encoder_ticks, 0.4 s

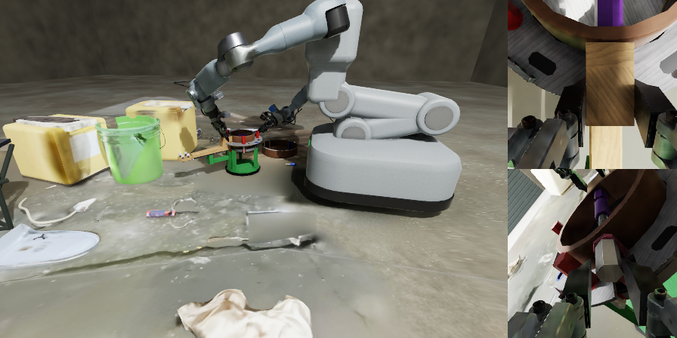R joints -71 36 -12 84 71 8 -44, 337 -136 204, 48 85 -22, 57 -50 -66, 26. L joints -7 -69 68 -57 -15 -10 69, 470 16 198, -29 -33 -90, -76 65 0, 30. Camera 43 1275 603, 20 -89 -40, -98 -22 0
1244,2458,1914,3004,2858,2143,1552,26,1970,1265,2827,1396,1881,1932,2835,30

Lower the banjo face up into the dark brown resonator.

1217,2424,1925,3009,2877,2162,1529,25,1970,1265,2827,1396,1881,1932,2835,0
